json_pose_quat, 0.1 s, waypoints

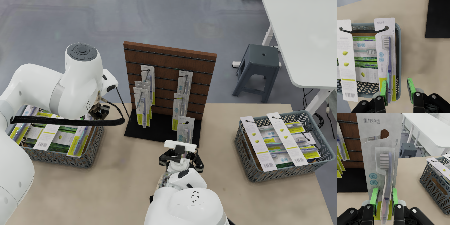R 537 -82 220, 89 -25 -38, -24 -97 6, 21. L 655 243 212, 11 16 -98, -8 -98 -17, 35. Camera 146 5 956, 59 -4 -81, -2 -100 3
{"right": {"position": [0.537, -0.082, 0.220], "rotation": [0.095, 0.826, -0.083, 0.549], "gripper": 0.021}, "left": {"position": [0.655, 0.243, 0.212], "rotation": [0.083, -0.994, 0.042, -0.051], "gripper": 0.035}}

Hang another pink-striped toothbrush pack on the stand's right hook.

{"right": {"position": [0.566, -0.056, 0.206], "rotation": [0.059, 0.809, -0.079, 0.579], "gripper": 0.000}, "left": {"position": [0.663, 0.270, 0.206], "rotation": [0.007, -0.996, 0.082, 0.042]}}
